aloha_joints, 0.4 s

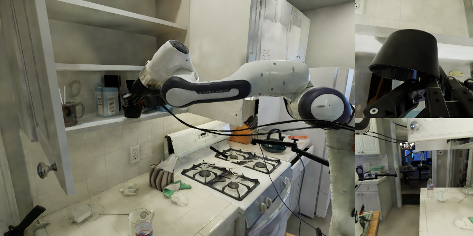R joints -16 12 26 -80 -28 140 29, 791 58 539, 77 -10 -63, 13 99 -1, 8. Camera 251 659 667, 44 -87 -22, -89 -45 0
[-0.282, 0.216, 0.462, -1.397, -0.487, 2.440, 0.499, 0.09]

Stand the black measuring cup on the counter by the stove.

[-0.333, -0.220, 0.459, -1.985, -0.539, 2.559, 0.833, 0.00]
